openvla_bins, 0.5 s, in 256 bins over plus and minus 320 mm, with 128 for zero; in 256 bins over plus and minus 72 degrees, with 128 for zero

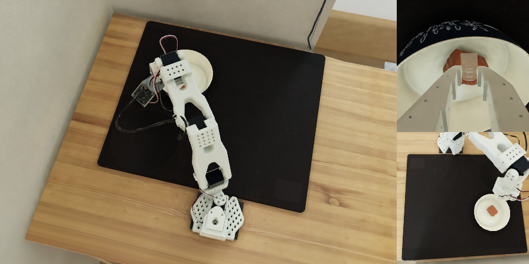R -73 -116 898, -10 14 99, -75 -67 2, 8. Camera 853, 0 -39 -92

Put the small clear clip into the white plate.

149 118 147 135 136 165 0
